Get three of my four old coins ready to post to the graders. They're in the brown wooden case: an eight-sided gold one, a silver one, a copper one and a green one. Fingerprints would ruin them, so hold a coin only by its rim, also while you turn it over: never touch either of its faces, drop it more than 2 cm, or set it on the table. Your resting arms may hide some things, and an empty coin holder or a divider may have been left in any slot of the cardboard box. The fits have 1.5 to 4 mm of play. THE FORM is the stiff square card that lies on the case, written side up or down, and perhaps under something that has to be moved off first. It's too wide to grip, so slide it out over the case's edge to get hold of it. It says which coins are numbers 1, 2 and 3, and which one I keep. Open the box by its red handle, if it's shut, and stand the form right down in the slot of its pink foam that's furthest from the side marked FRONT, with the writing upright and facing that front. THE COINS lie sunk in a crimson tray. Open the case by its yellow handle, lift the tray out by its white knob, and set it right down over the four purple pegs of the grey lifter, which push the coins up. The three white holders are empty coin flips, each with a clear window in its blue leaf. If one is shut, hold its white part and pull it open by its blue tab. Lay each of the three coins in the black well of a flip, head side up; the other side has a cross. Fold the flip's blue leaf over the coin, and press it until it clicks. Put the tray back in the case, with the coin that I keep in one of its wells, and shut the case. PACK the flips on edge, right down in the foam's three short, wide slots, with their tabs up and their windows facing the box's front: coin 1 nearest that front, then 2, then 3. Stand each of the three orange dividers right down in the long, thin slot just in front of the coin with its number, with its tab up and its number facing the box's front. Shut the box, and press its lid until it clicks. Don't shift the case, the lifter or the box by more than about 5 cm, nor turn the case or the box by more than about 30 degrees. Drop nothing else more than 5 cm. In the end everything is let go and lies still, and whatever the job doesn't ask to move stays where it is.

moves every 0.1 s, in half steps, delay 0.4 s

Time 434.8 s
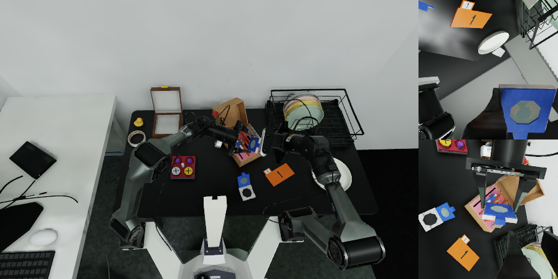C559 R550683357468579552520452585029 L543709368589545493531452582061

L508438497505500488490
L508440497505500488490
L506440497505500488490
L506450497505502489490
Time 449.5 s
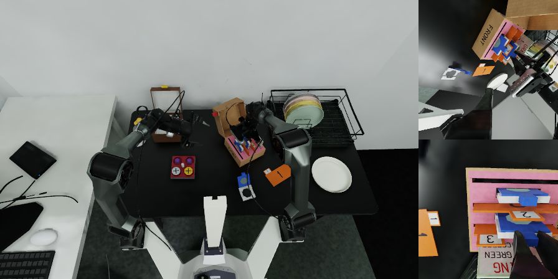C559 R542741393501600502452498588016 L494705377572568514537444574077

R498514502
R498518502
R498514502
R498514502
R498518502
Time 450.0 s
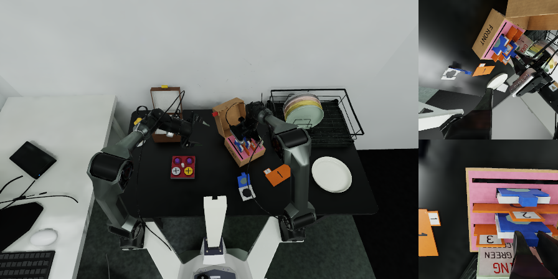C559 R542742393502600502452500588016 L494705377572568514537444574077

R498518502
R498518502500500500490
R500516502
R500512502
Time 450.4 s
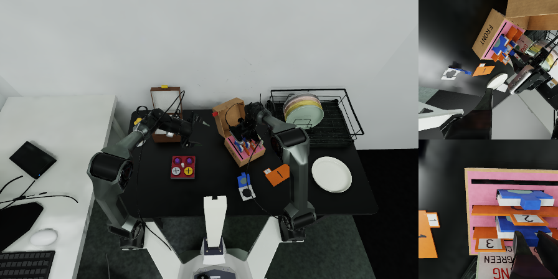C559 R542744393502600501452500588016 L494705377572568514537444574077

R498506502
R498504500
hold
hold
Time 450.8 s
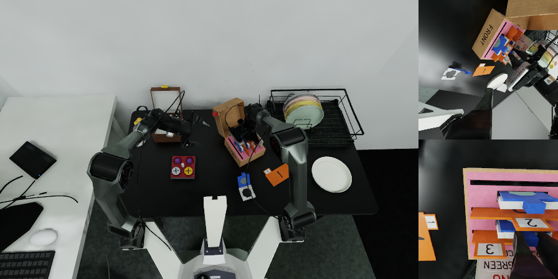C559 R542746393502600500452501588016 L494705377572568514537444574077

hold
hold
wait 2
R500502500500500500515
R500500500500500500515
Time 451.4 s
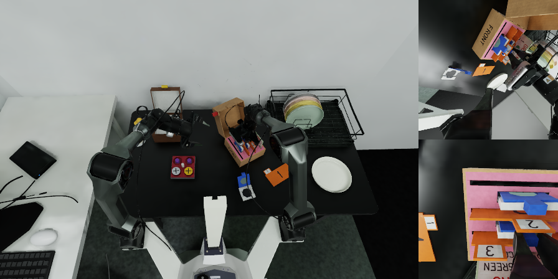C559 R542747393502600500452501588016 L494705377572568514537444574077

R500500500500500500512
R502502498
hold
hold
hold
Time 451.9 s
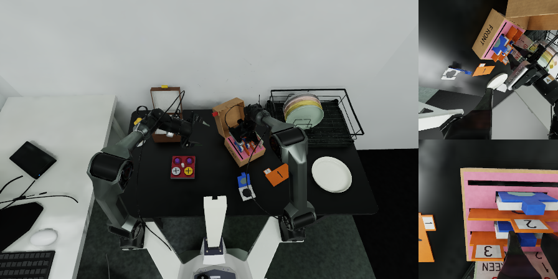C559 R542747393502600501452500588029 L494705377572568514537444574077

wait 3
R500482498498502500500 L491524495495504507500
R498464496 L481550488489508515500
R493452491496506504500 L472574480486510521492
R487442491499512508500 L466584477482512526492
R482440496501514510500 L466582477482512524485
R475446488497520514521 L464582475482512524485
R470452483495526516521 L464582475482512526485
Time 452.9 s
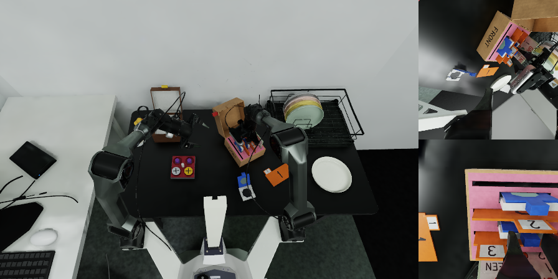C559 R542745391503600498452503588029 L492711375569572510543449575075

R466456479496528518510 L463582473482512526491
R466458475494530519500 L463582473482514526500
R465460471494530519500 L463582473482514526500
R465462471492530519500 L465580473482514526500
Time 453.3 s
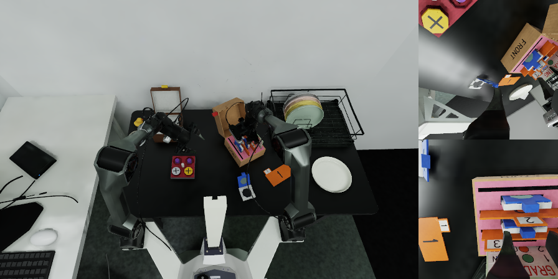C559 R540739389498600496460503592049 L486724372559580498553462576054

R465460471492530519500 L464580475484514526500
R463460473494530519500 L466576479484514524500
R466462475494528519500 L470568481486514521500
R472468484495520514500 L481548486491510517500
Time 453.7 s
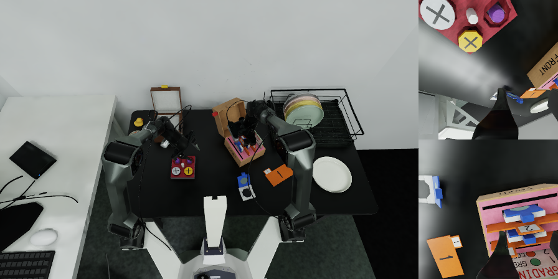C559 R536734385489599494476504597050 L480738368547587486562478575051

R473468486497520514500 L485538487493508515500
R472468484497522514500 L485534491493508513500
R472468482497522514500 L485532493493508513500
R473470488497520514500 L487528493495506511500
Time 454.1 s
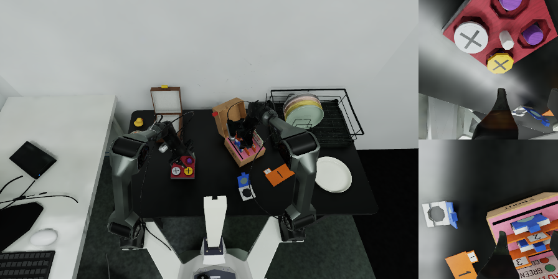C559 R531730380481598491490507599050 L475749364536590476569492572051

R477472494499514512500 L491520493497506508500
R480474498501512510500 L496512496499504506500
R482474498501512510500 L500506498
R480474496501514510500
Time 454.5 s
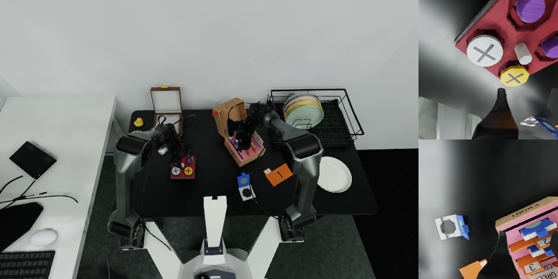C559 R529728376475596489500511599050 L472754363530591472571498570051

R480474496501514512500
R480474498501514512500
R484478503503510510500
R487480507505506506500
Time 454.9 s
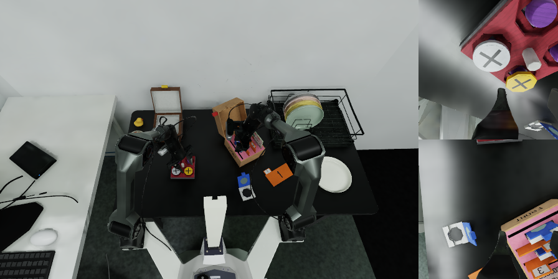C559 R527726374472595489505513599050 L472755362529591471572500570051

R489482509505504506500
R491482509505502506500
R491482511504502504500
R491482509504502504500
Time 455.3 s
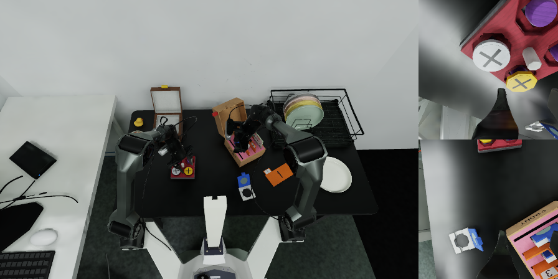C559 R526725373469594489510515598050 L472756362528591470572501569051

R493484509504502504500
R495488509
R497492506
R498496504
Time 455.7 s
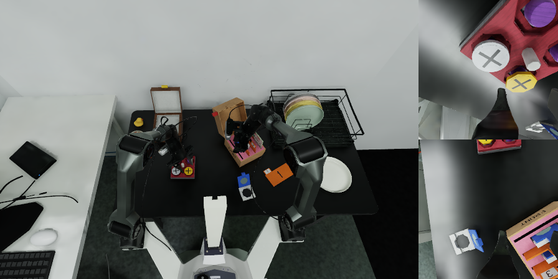C559 R525725373468594490510514598050 L472756362527592471572501569051

hold
hold
hold
L504508498
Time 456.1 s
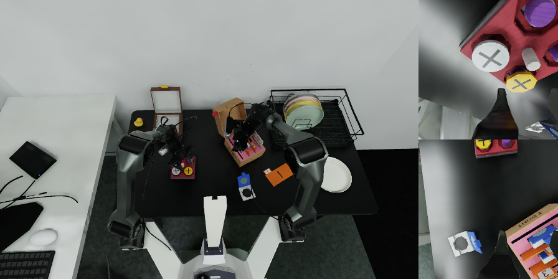C559 R524723374467594491511513599050 L472756362527592471572501569051

L508516495498500498500
L509522493
L509522493
L511518493
L509516493
L507516491
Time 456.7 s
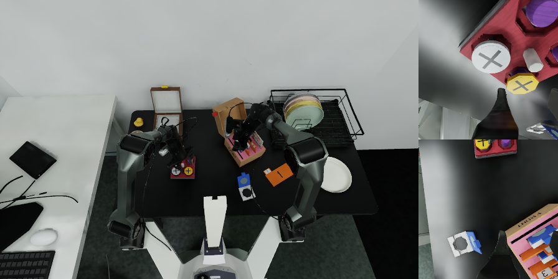C559 R524723374467594491511513599050 L472758361527591470572502569051

L505518489
L505514489
L503512492
L503508492
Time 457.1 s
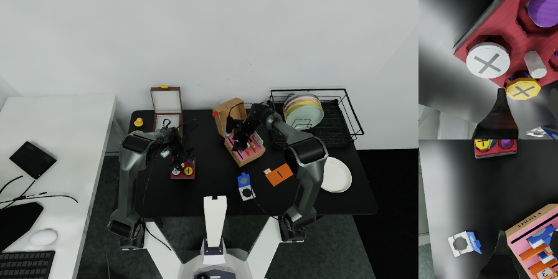C559 R524723374467594491511513599050 L473760361527591470572501569051

L503506494
L501504494
L501504494500498498495
L501502494500498498495
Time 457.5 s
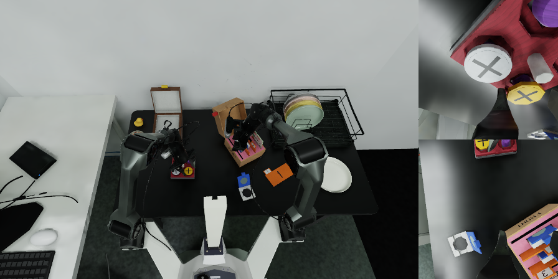C559 R524723374467594491511513599050 L474762361527591470572501569051

L501502494500500498490
L502500496500500500490
L500500498500500500490
L500500500500500500490
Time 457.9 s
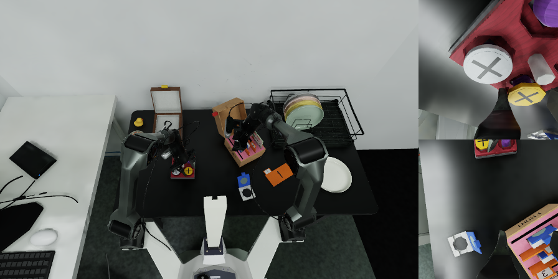C559 R524723374467594491511513599050 L474762360528591470572501570047

L500500500500500500495
L500500498500500500495
L500500500500500500495
L500500498500500500505
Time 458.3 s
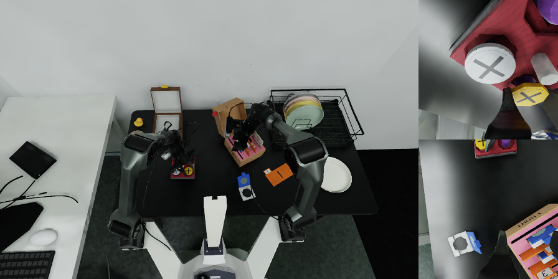C559 R524723374467594491511513599050 L474763360528591470572501569039

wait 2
R495492490496508504500 L500486500
R492484483491518509500 L498474500
R485472469483530516500 L498462500
R480466458478536518500 L498456498
R480464454476540520500 L501456494506506497500
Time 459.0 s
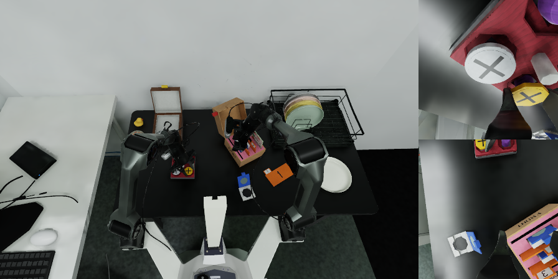C559 R524723374467594491511513599050 L474763360528591470572501570039

R482462451472542521500 L505456489514510495500
R481460449470542521500 L509448483525518492500
R482460451468540523500 L513442485533524487500
R482458451468540523500 L517436486539526484500
